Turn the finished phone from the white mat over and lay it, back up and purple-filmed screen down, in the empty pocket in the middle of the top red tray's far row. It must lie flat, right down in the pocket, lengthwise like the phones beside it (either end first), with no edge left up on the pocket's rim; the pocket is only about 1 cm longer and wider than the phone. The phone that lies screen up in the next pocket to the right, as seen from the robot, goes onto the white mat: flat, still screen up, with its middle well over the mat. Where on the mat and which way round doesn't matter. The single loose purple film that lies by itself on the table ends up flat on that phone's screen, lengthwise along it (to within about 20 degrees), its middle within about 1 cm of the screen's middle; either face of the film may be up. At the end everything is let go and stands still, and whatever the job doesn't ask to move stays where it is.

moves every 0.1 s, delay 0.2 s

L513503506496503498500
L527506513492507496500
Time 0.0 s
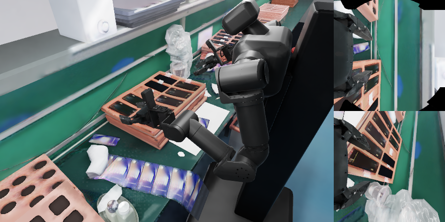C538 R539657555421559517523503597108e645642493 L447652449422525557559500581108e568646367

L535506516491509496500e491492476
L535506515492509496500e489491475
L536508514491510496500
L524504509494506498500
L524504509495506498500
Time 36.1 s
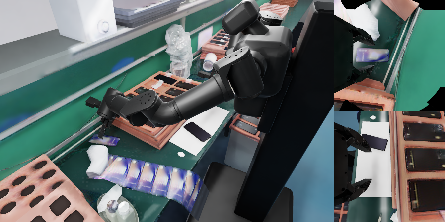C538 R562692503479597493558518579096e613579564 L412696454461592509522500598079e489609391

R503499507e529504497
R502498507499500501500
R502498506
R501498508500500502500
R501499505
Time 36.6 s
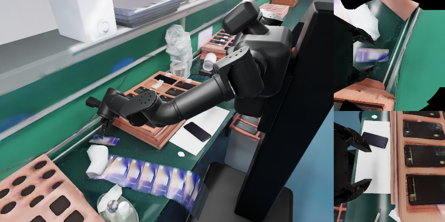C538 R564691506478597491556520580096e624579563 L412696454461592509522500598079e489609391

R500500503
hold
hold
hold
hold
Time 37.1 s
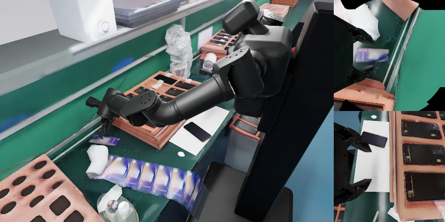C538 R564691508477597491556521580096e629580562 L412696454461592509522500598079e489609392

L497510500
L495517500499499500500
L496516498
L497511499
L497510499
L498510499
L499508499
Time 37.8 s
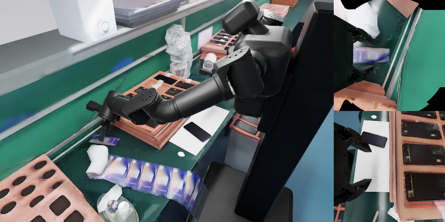C538 R564691508476597492556521580096e629580562 L411703454461592508521500598079e490610397

L498507498
L498506499
L499505499
L499503499
L499502499500500501494
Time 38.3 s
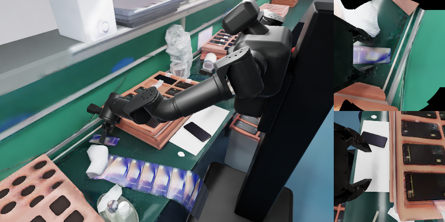C538 R564691508476597491556521580096e629580562 L411707454461592508521500598079e490611400

L499502499500500500494
L500502499500500500493
L499501498500500500495
L499500499500500500495
L498500498
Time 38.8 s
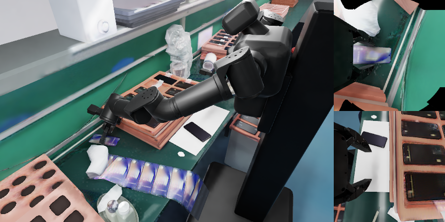C538 R564691508476597491556521580096e629580562 L411708454461592509521500598073e491611400

L499501498499500500495
hold
L500501499500500500494
L500502498500500500505
L500502498500500500490
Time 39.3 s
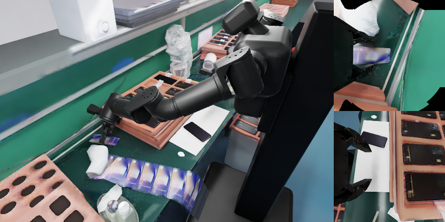C538 R564691508476597491556521580096e629580562 L411708455461592509521500598069e491611401

L501502498
L501502498
L501502498
L500502498
L500502498
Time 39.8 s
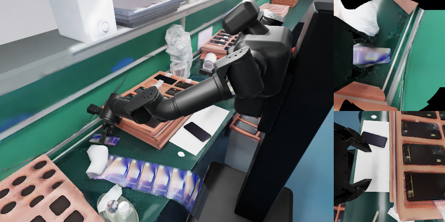C538 R564691508476597491556521580096e629580562 L411708455461591509522500598068e491611400

L500502498
L501502498
L501502498
L501502498
L501487498
L500472497
L499454499
L501444500502501501490
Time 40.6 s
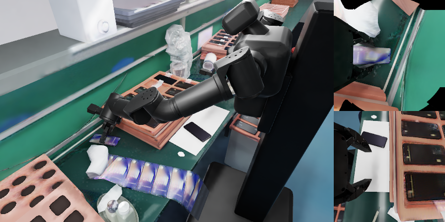C538 R564691508476597491556521580096e629580562 L411706453461592508521501598068e490611397

L507443497502505502490
L513446492501507502490
L526455491501508501490
L536462492501508501490e509502461
L539477496500507500490e511507469
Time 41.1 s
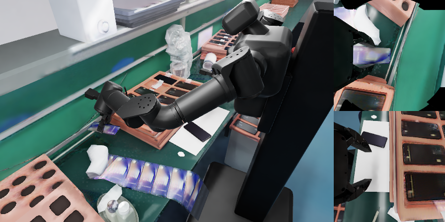C538 R564691508476597491556521580096e629580562 L416681450461592511527500596068e488606380

L538489500501506500490
L537494501500506500490
L536497500500505500490
L536498503500505500490
L537500502500505499490
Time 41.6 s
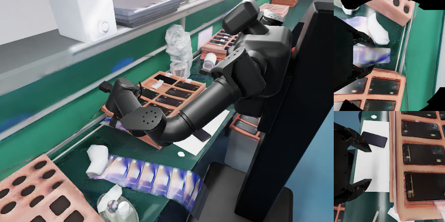C538 R564691508476597491556521580096e629580562 L435672449462591515538501593068e493608366

L523499502500503499490
L522499500500503500490
L529498501500504500490
L538500502500505499490
L523499502
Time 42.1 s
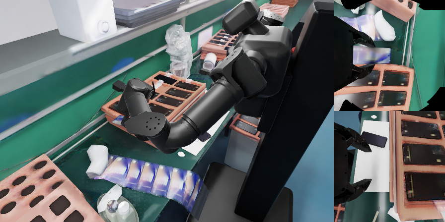C538 R564691508476597491556521580096e629580562 L450672449464592517544501590068e496609361

L524500501500503500490e501494491
L530499500500503500490e502493490
L537499502500505499490
L523499501500503499490
L524500500500503499490
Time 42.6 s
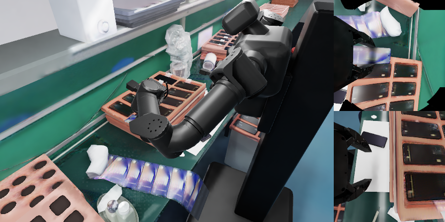C538 R564691508477597491556521580096e629580562 L466672450466592519550501587068e498609356

L530499500500504500490
L538499502501505499490
L524499501501503499490e500495495
L523499500500503500490e499494496
L529498500500504500490
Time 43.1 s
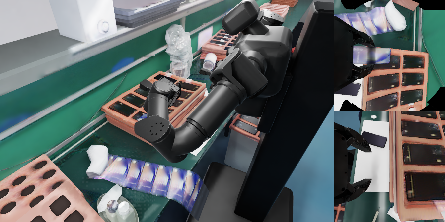C538 R564691508477597491556521580096e629580562 L480672450469593522556499583068e500610354

L538498501500506499490
L523499500500503500490
L523499501501503500490
L530499501501504499490e500499500
L539499501500505498490e500500501
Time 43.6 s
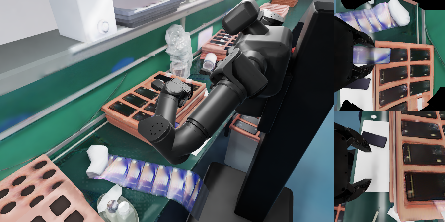C538 R564691508477597491556521580096e629580562 L494672450471593523561499579068e501610353

L522498500500503500490
L523498502501504500490
L530499501501504499490
L540500501501505498490
L525499501501503499490
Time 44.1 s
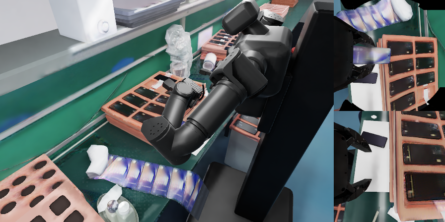C538 R564691508477597491556521580096e629580562 L508672450474593525566498575068e501611353

L524504503501504499490e498504508
L528509506501504500490e498508512
L535511507500506500490
L528518510500505500490
L522526514501504500490
